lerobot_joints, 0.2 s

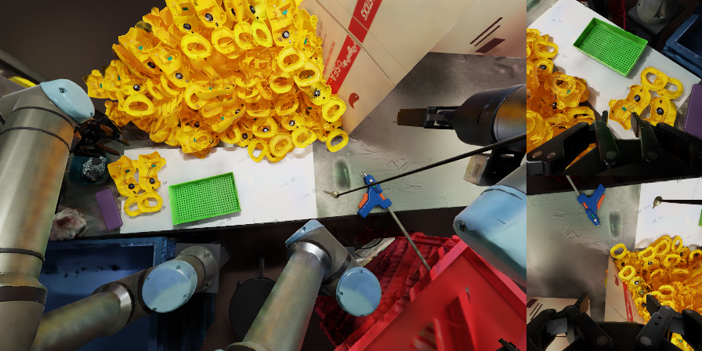R joints 44 -126 110 -95 -71 -42, 373 -304 430, 47 1 -88, -1 100 1, 88. L joints 111 -87 107 -99 -106 -22, 381 451 199, -10 -32 -94, -72 68 -16, 39. Camera 173 -6 810, 20 2 -98, 2 -100 -2
{"right_j1.pos": 44.3, "right_j2.pos": -126.2, "right_j3.pos": 110.5, "right_j4.pos": -94.8, "right_j5.pos": -70.6, "right_j6.pos": -41.8, "right_grip.pos": 100, "left_j1.pos": 110.8, "left_j2.pos": -87.4, "left_j3.pos": 107.5, "left_j4.pos": -98.5, "left_j5.pos": -105.9, "left_j6.pos": -22.1, "left_grip.pos": 45}

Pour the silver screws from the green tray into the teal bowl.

{"right_j1.pos": 44.3, "right_j2.pos": -126.2, "right_j3.pos": 110.5, "right_j4.pos": -94.8, "right_j5.pos": -70.6, "right_j6.pos": -41.8, "right_grip.pos": 100, "left_j1.pos": 112.4, "left_j2.pos": -85.1, "left_j3.pos": 99.7, "left_j4.pos": -95.2, "left_j5.pos": -100.0, "left_j6.pos": -7.2, "left_grip.pos": 45}
